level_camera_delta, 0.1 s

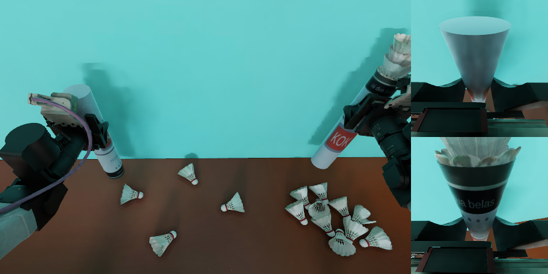R 416 355 407, 11 4 99, 99 1 -12, 56. L -281 422 391, 5 5 100, 100 0 -5, 57. Camera 703, 3 77 64, 100 -4 0

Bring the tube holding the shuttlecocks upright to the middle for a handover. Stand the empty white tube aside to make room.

R453491478502483499488 L522512509503505500487
